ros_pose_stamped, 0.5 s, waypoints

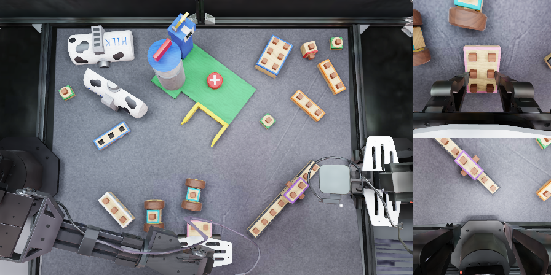R -5 -309 198, 0 2 -100, 100 0 0, 52. L -160 8 35, -2 0 -100, 1 -100 0, 45. Camera 2 -9 844, 12 0 -99, 0 -100 0
right_pose: {position: {x: -0.0050, y: -0.3094, z: 0.1976}, orientation: {x: -0.708, y: -0.706, z: -0.008, w: 0.008}}
right_gripper: {position: 0.0525}
left_pose: {position: {x: -0.1603, y: 0.0084, z: 0.0354}, orientation: {x: 1.000, y: 0.007, z: -0.009, w: 0.000}}
left_gripper: {position: 0.0449}

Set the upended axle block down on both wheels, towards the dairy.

right_pose: {position: {x: -0.0050, y: -0.3082, z: 0.1934}, orientation: {x: -0.708, y: -0.706, z: -0.001, w: -0.002}}
right_gripper: {position: 0.0537}
left_pose: {position: {x: -0.1613, y: 0.0104, z: 0.0311}, orientation: {x: 1.000, y: 0.006, z: -0.009, w: -0.001}}
left_gripper: {position: 0.0000}
